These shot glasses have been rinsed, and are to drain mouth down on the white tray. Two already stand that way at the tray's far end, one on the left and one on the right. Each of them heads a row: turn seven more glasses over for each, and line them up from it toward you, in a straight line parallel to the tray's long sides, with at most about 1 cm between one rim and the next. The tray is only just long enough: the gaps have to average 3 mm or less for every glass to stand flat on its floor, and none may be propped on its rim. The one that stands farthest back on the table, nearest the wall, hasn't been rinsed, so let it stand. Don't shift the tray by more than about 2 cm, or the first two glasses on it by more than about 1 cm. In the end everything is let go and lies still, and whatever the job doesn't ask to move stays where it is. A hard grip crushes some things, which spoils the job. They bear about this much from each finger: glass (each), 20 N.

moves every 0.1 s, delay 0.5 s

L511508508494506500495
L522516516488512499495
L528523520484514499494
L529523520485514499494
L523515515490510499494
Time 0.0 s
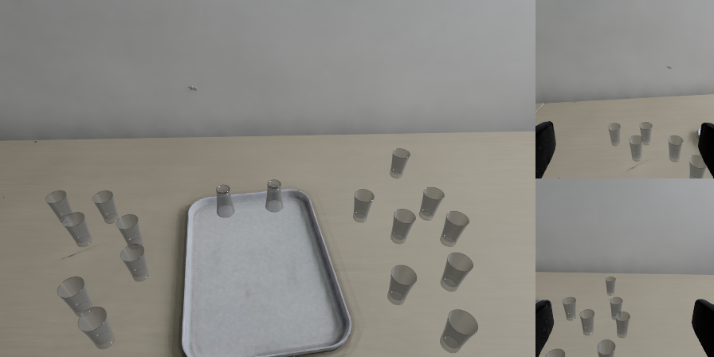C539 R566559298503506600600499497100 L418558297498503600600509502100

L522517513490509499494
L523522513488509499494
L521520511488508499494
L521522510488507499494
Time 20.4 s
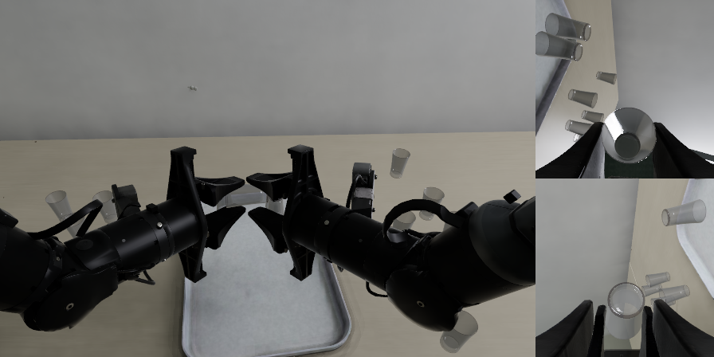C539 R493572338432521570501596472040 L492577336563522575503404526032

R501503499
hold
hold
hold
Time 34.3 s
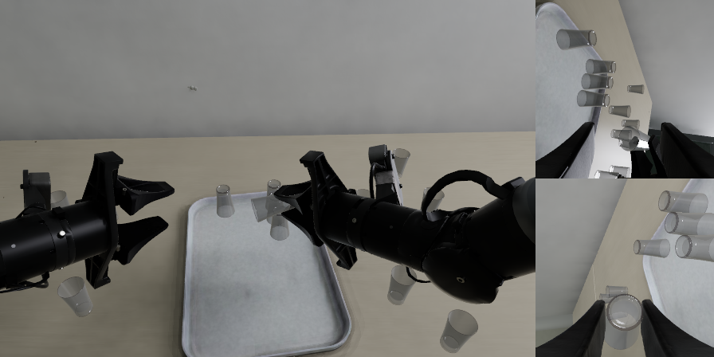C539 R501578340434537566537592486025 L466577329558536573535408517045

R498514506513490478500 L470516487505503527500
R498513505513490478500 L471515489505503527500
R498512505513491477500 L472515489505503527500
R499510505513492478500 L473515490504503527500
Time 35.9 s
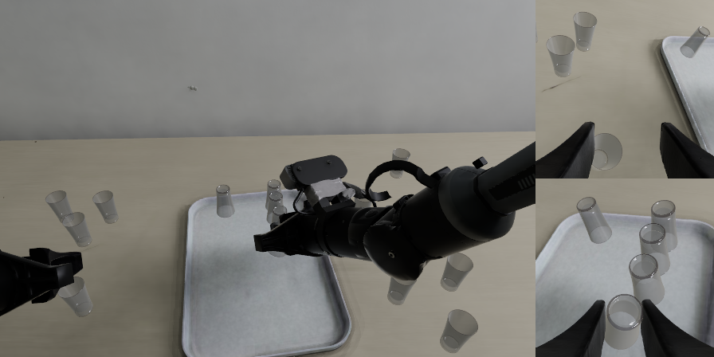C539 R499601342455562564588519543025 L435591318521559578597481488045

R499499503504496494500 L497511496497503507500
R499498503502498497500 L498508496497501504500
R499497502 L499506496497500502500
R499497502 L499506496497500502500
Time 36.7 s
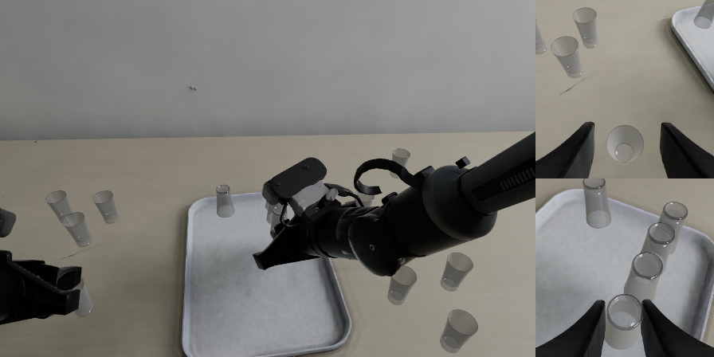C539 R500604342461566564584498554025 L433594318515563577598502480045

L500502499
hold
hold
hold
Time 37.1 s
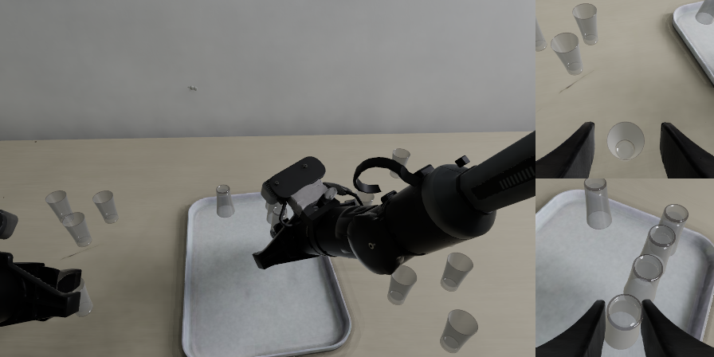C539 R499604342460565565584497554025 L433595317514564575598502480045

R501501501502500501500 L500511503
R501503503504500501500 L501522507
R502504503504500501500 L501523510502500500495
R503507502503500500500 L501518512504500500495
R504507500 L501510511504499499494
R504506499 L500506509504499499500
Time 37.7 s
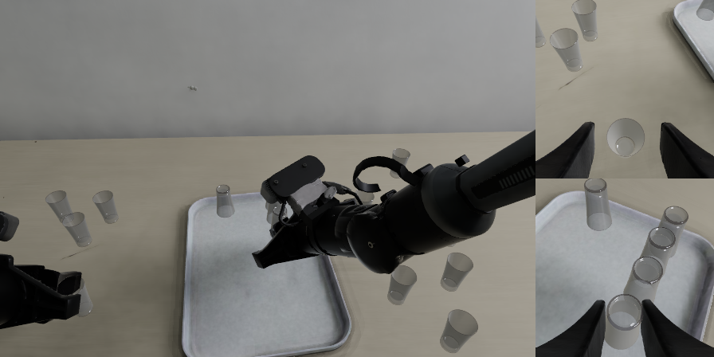C539 R499604342460565565584497554025 L433597316514566574598502480045

R504505498 L500501506503499499494
R504504498 L500498505503499499494
R504504498 L500497504503499500494
R504505498 L500496504503499500495
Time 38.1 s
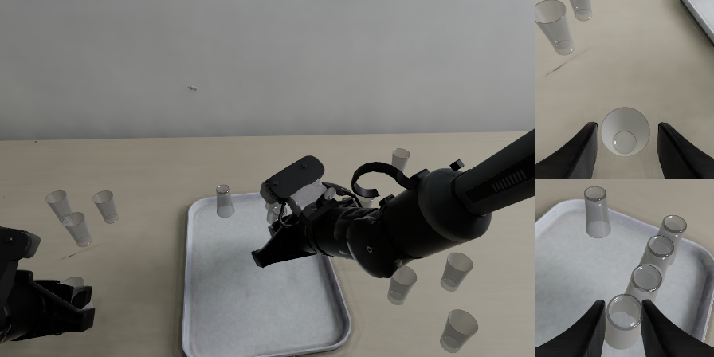C539 R499604344459562567583495555025 L433606318514567573598502479040

R503504499 L499496503
R502502500 L499496503
L500497502502500500507
R501500500500500500516 L502484503502497495500
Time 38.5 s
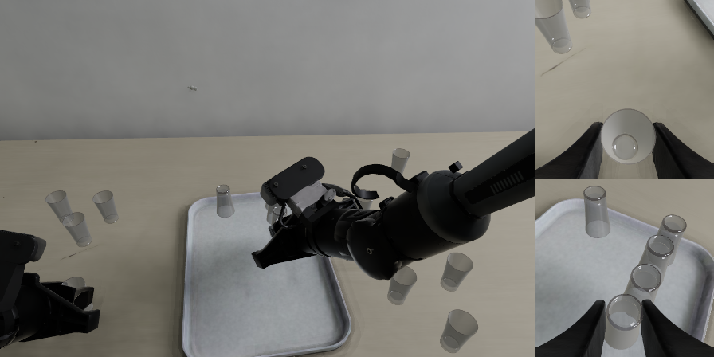C539 R499604344459562568584495555025 L434608319514566574598502479033

R501500500500500500516 L503471503501495491500
R501495498499501504509 L510463504501495487500
R502489496497502507500 L517462507501497486500
R502486496496503509500 L519466507501499488500
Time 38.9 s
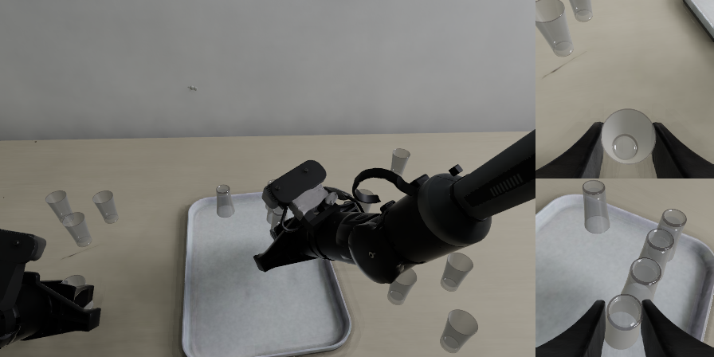C539 R499605343460562568584495555025 L434607320514565575598502480033

R502477494495504512500 L527467509500499486500
R503473491494505515500 L533466511498499484500
R504471490492507517511 L538469513495498482500
R505471489491508518511 L538472513494497482500
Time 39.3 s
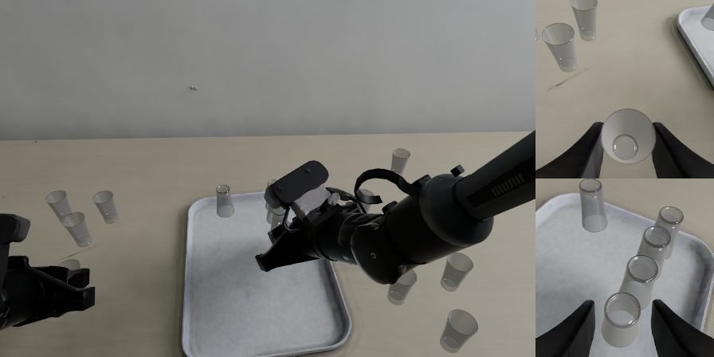C539 R500605343459562567585498553040 L436597321517561577599491486033

R503480492494506513505 L526482508495498488500
R503482493493506513500 L525486508495497487500
R504481492492507515500 L528487509494496486500
R503477492490508520500 L533487511493496483500
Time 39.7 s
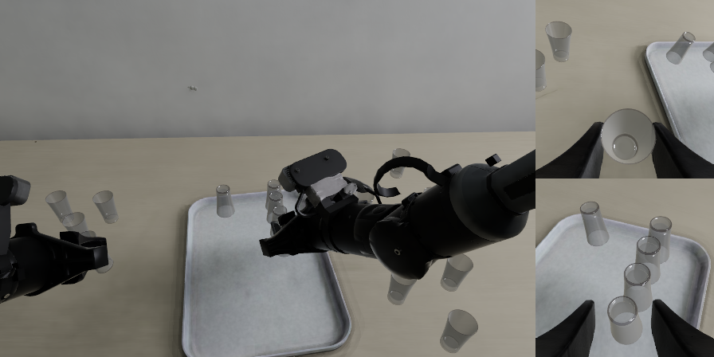C539 R501596341454559567587514547045 L447587324526559577596473488033

R502476491490508521500 L534489512493495482500
R498478492490508522500 L532492511493495481500
R495479492490507522500 L531493510495496481500
R491483493490506522500 L529492510496495479500
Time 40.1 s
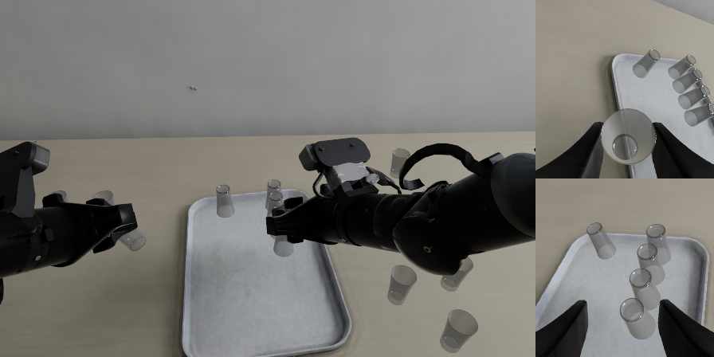C539 R502589340451556567587533537050 L457581327533558574590457494033

R488486494489505522500 L529491510497496479500
R486490495489505522500 L527491510497496479500
R485492496488505522500 L526492509497496479500
R484496497488505522500 L524493508498497479500
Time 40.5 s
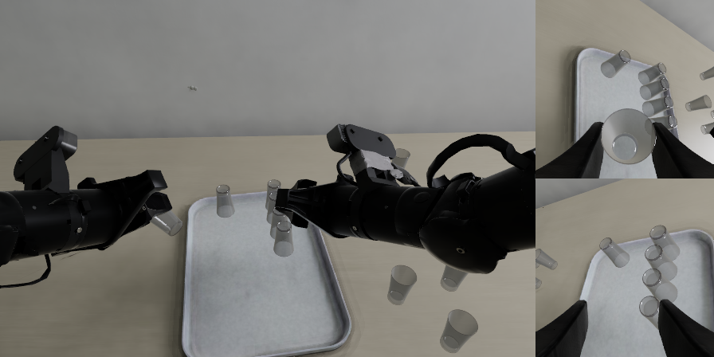C539 R503581338445551566579557523050 L467580330540557572579439504033

R484499497487505521500 L523494507498497478500
R484500497487505521500 L522494506498497477500
R486500498487506522500 L521495505497497478500
R487500499487507522500 L518497503496496478500
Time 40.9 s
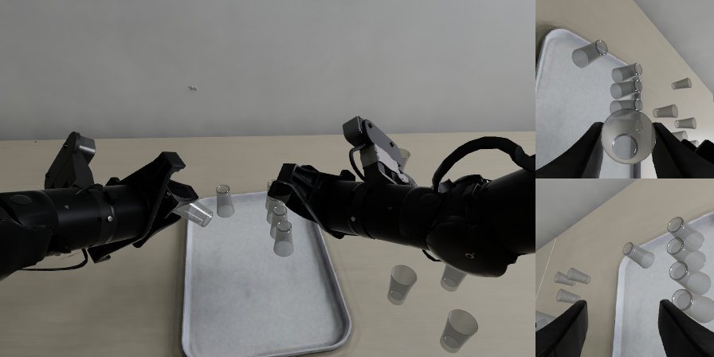C539 R500576338438544565564577509050 L476579333548551572563423512033

R488499499488507521500 L515498502496496479500
R491499499491505515500 L510498502497497485500
R493499499492504513500 L509498501498497487500
R493500498492504513500 L509499501498497487500
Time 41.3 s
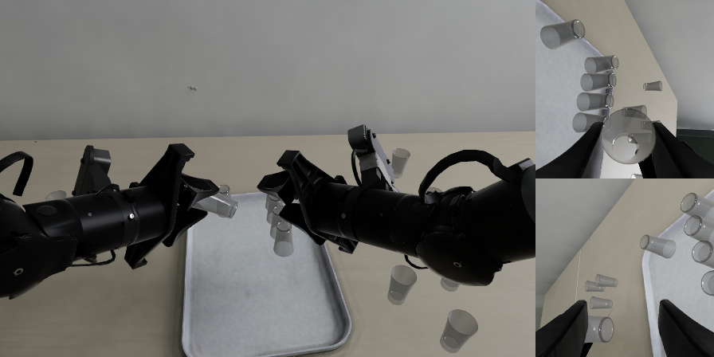C539 R496575338433537564544590494050 L483578335556541572542411517033

R493500498492505513500 L509500500497497487500
R493500498492505514495 L508500500497497486500
R493500499492506515495 L508500500497497486500
R494500499493504513494 L507499500498498488500
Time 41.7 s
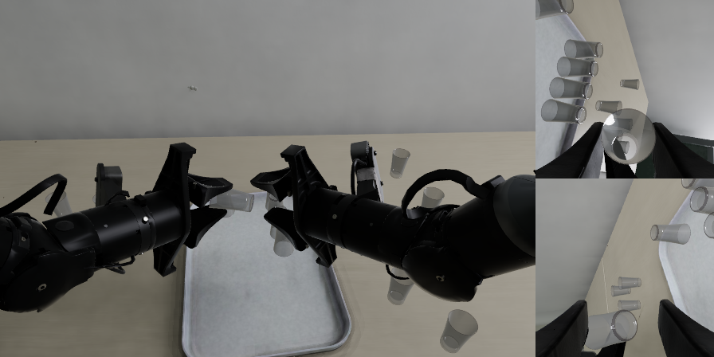C539 R494574339431531565525595482050 L487578335560533573524406522033

R496500498496502508494 L504498500499499493500
R497500498498501504494 L502498500500500496500
R498500498499500501494
R498501498
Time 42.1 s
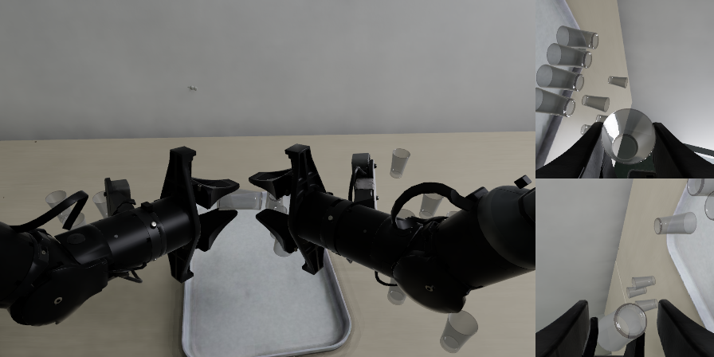C539 R493574340431525568509596473046 L490578335561527574509404527033

R498501498
R498501498
R498501498
hold
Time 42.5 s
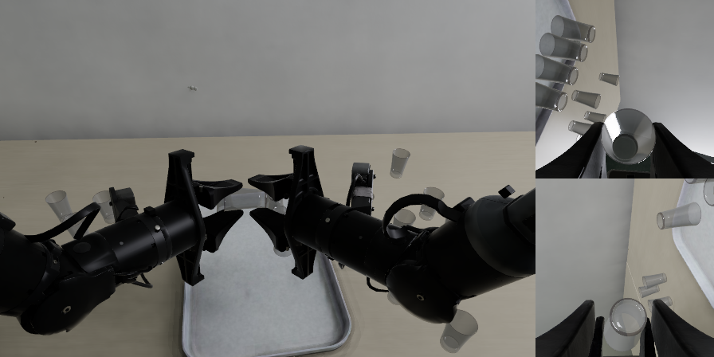C539 R493574340431523569502595470038 L491578335562523575503404527033

hold
hold
hold
R501501501500500500495
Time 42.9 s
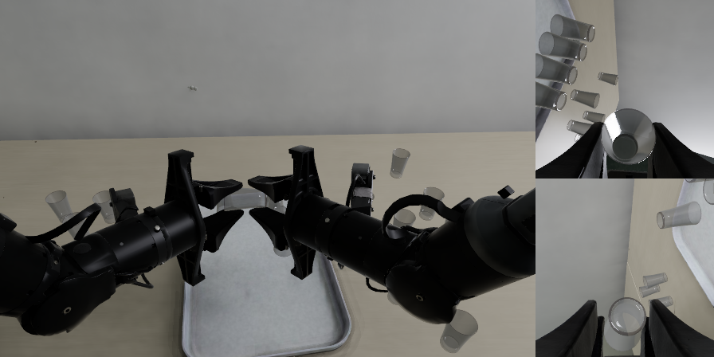C539 R493574340431523569501595470037 L491578335562523575503404528033

R501502501500500500495
R500502501500500500494
R500501500500500500494
R500500500500500500494
R500500500500500500494
R500500500500500500495
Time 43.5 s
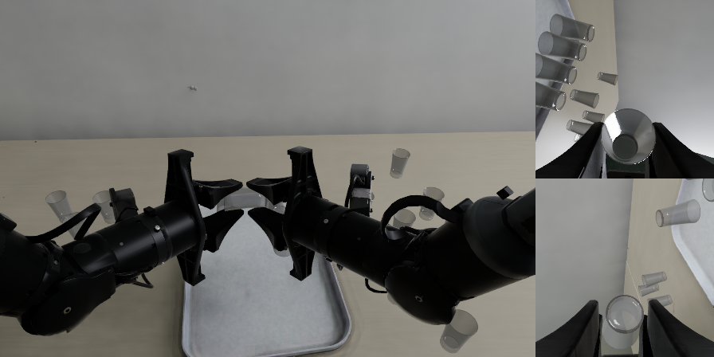C539 R493574339431523568502595470032 L491578335562523575502404528033

hold
R506498500503499496500 L487497501501501504514
R512497499505497492507 L473495502501503508513
R518496499507496488500 L461497503501503512507
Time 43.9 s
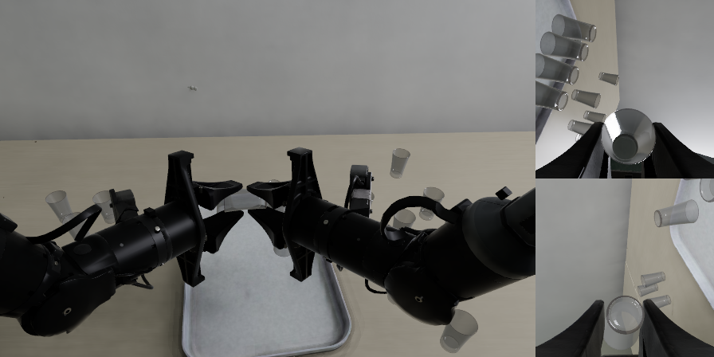C539 R493574339431523568502595469026 L491578335562523575503404528033

R520495498509496486500 L456500504501501514500
R518495498509496487500 L459502504501500513500
R516497496509495486500 L459504504501500515500
R515501495510494484500 L458505504501501517500
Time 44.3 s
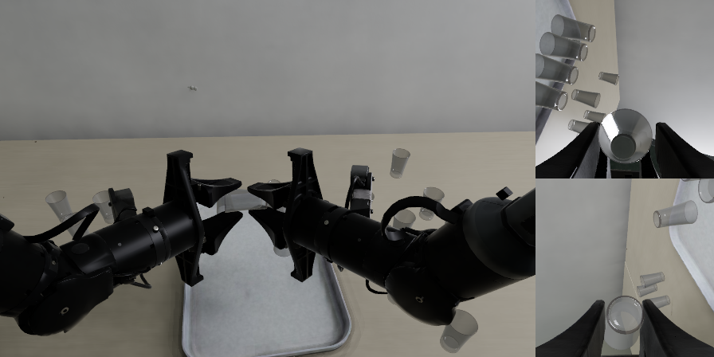C539 R494574339431524568504595470025 L488577336563524574505404527045

R512502494509495486500 L464506503501501516500
R509507495509494484500 L463508504502501518500
R506511495509492482500 L459508506502500520500
R505509497507493485500 L468506505502500517500
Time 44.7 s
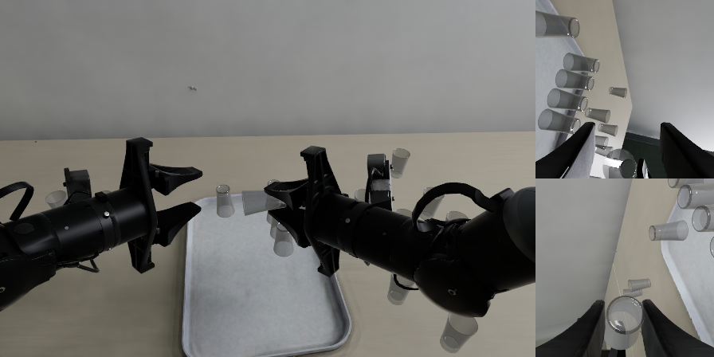C539 R499574338432529567519596478025 L475576338560530574518405524045

R503510498508493484500 L467506506503501519500
R501512499510492482500 L464505508504501521500
R500514501512491479500 L460507510505501524500
R498515502513490478500 L459508510505501526500
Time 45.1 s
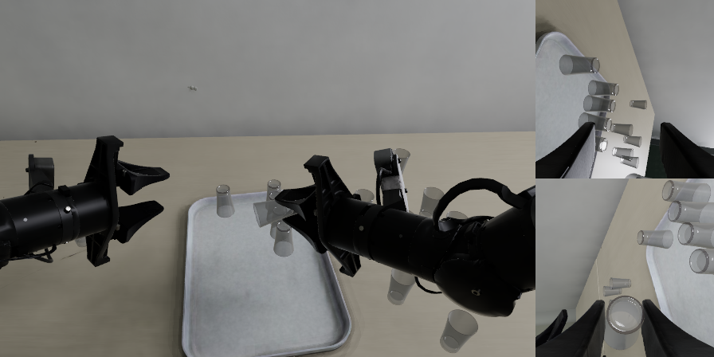C539 R501578336433535565536592487025 L462579339555538574535409522045

R497515504513490478500 L461509509505501527500
R496514505513490478500 L463509509504501527500
R497513506513491478500 L465509509504501527500
R498512506513492478500 L466509509504500527500
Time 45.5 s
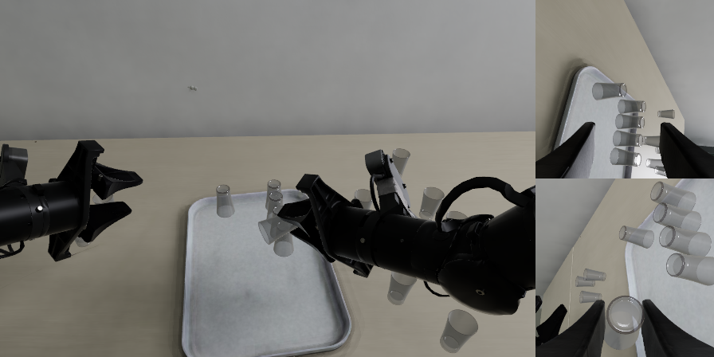C539 R502583334435543563554584497025 L451582341548546575553417518045

R499510507513492478500 L467510508504500527500
R499509507513492479500 L468511508503500526500
R499509507513492479500 L470512508501500525500
R499508507513492479500 L472513507500500525500
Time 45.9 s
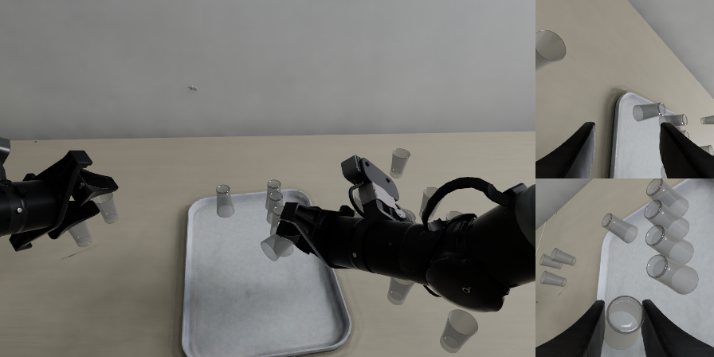C539 R501590333439551561572568515025 L440585344536554576574434512045

R499507507513492478500 L476514505499501524500
R499505506511492480500 L480514504498501522500
R499502505508494485500 L487511502498501515500
R499502505507494487500 L491510501498502513500
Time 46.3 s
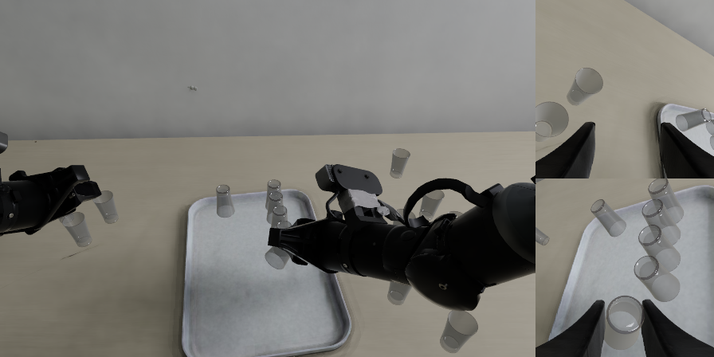C539 R500596333446558562584546530025 L431588346523558578590457506045

R499501505507494488500 L493509501498502512500
R499501505507494488500 L494510501497503513500
R498500505505496492500 L495508501497501509500
R498500504505495491500 L497509500497502509500
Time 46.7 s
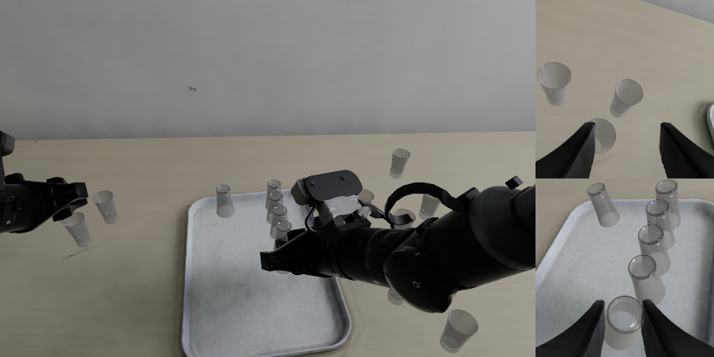C539 R500600333454562564588522542025 L424592347510561578598479503045

R498500505505494490500 L497510500497502510500
R498500504506494489500 L498510500497503510500
R497499504504496493500 L498507500497502507500
R497498504503498497500 L499505500498501503500
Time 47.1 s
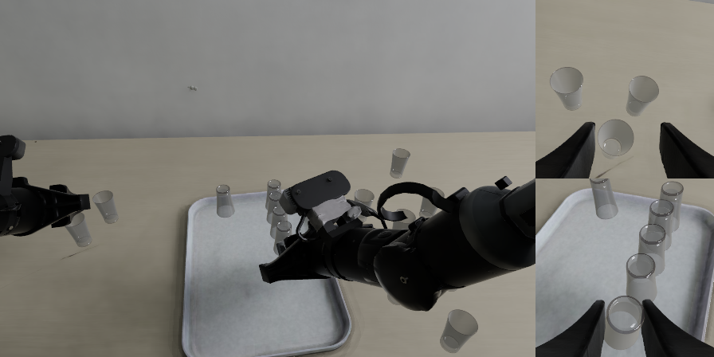C539 R501602333458564565587508548025 L422594348505563578600492500045

R497497504 L500503500
R498497504 L501503500
R497496504 L501502500
R497496504 L501502500
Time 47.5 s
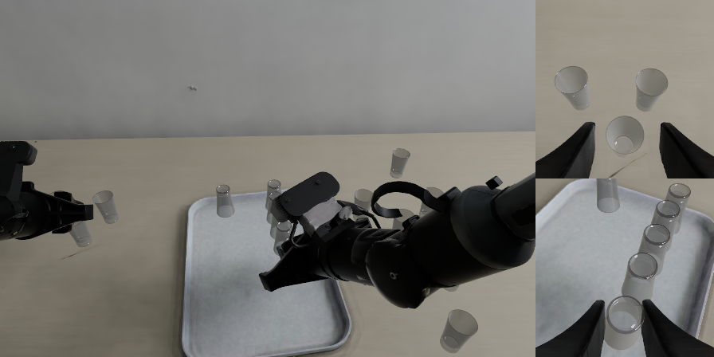C539 R502604333461565565584497554025 L421597348501564577600502497045

R498497503 L500502500
R499498502 L500502499
R499498501
R499498501
hold
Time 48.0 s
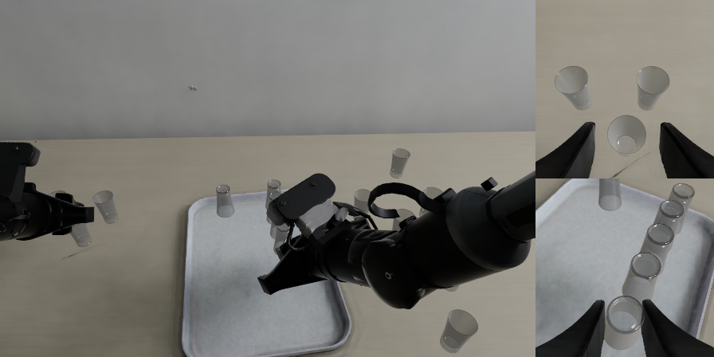C539 R501604333461565565584496554025 L421597348501564577600502497045

hold
hold
R500503502 L500510504
R500507504501500499500 L500519508
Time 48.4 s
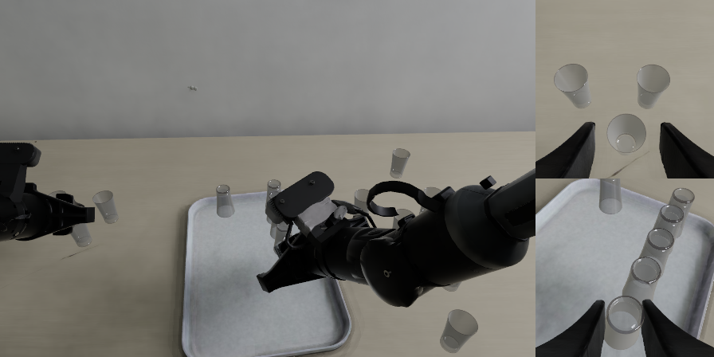C539 R501603334461565565584496554025 L421597348501565576600502497045

R500508504 L500521511501500500495
R500507504 L500516512502500500495
R500504503 L500509511503500500494
R501502502 L500505509
L500501506503500500494
L501498505503500500494
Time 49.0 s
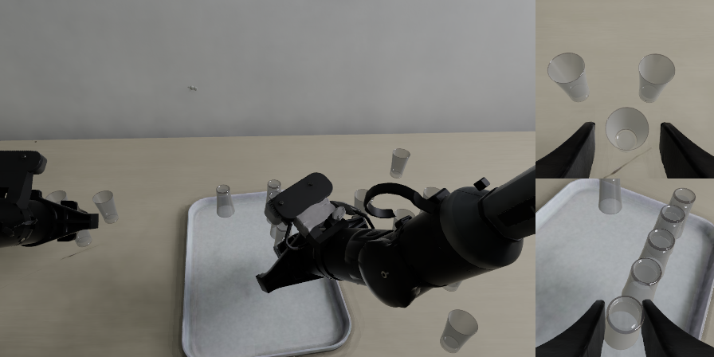C539 R501605335461565566583495555025 L421604348501567574600502497043

L501497504502500500494
L500496504502500500495
L500496503
L500497502
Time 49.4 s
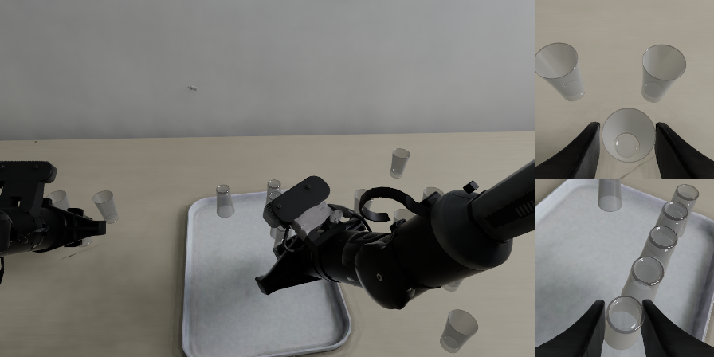C539 R500606335461565566583495555025 L421607350501567574600502497036

R501500500500501500516 L503483501502498497507
R500500500500500500516 L506468499503496493500
R500500500500500500509 L506470499502496493500
R501495498499502503500 L513470496501497491500
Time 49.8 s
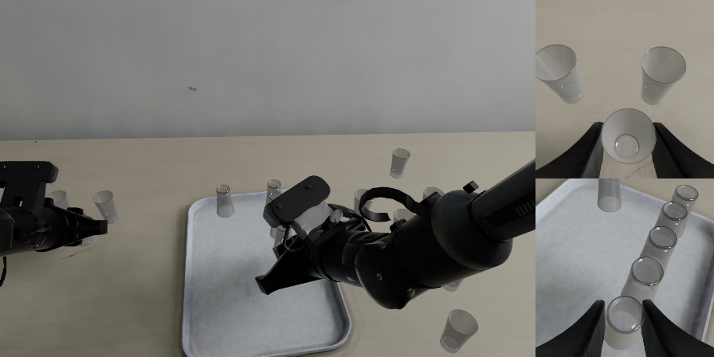C539 R501606335461564566584495555025 L421607351501567575600502497033

R502490496497503506500 L521470492500499490500
R503487494497504507500 L525470491500499490500
R504483492496505509500 L529472490499500489500
R506482490495506511500 L533474489498500488500
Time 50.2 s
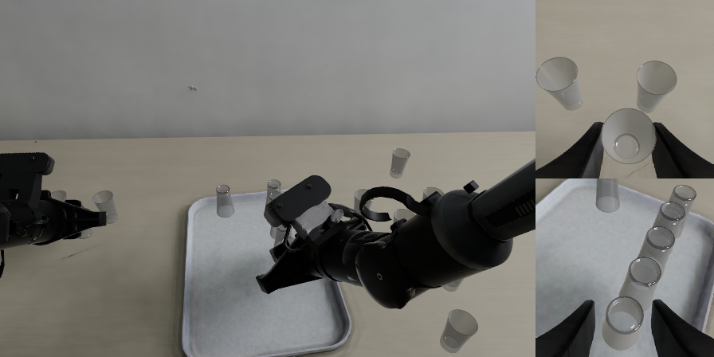C539 R501606335461564566584495554040 L423601351501564577600497501032

R506482490495506511500 L532478489498499487500
R506481490494507512510 L534480488497499486500
R506480490493508514510 L536482487497498485500
R506484491494507512505 L529485489497498488500
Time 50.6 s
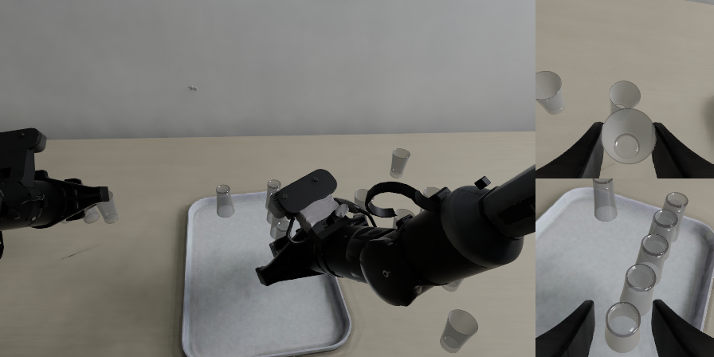C539 R501601335460562567586502550040 L430591349507563577599486502032

R506484492494508514500 L531487489497498487500
R506482493493509516500 L534487489497497484500
R504486494495507513500 L525489491498497486500
R502485497495506514500 L525490492497496485500
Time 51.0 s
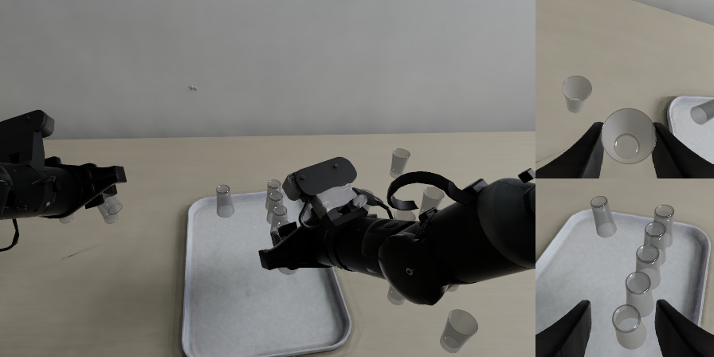C539 R502593334456559568589517542049 L443585346517563576595470504032

R501484498495507516500 L529490491497496483500
R498482500493508521500 L534490490498497481500
R495483501493508522500 L535490491498497480500
R491486501492507523500 L532490492499497479500
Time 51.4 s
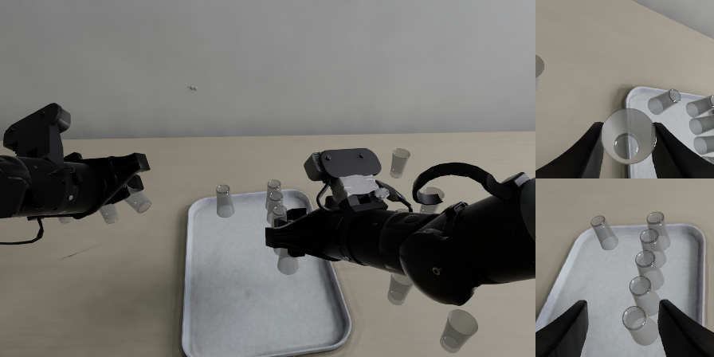C539 R503587333454556569588535531050 L454581343524562574590457507033

R489489501491506523500 L530493492498497478500
R487493502490505523500 L527497492498497478500
R486496503490504522500 L526501492497498479500
R486497503490504522500 L525503493497498479500
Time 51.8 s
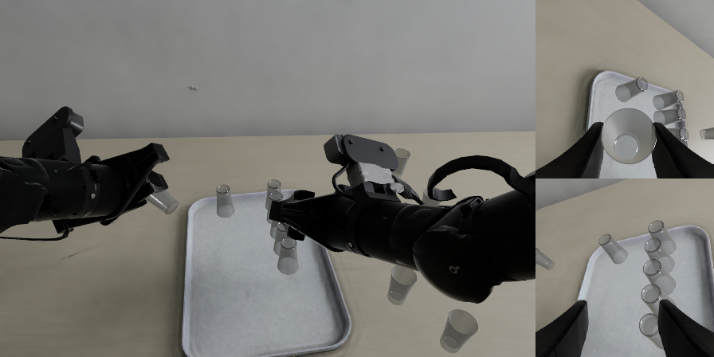C539 R502581335450550570582554520050 L464579340533560573580441512032

R486496504490504522500 L523503494497498479500
R487496503489504523500 L521503494497498479500
R487497502489504523500 L520503494497498479500
R488497501489503522500 L518504495497498479500
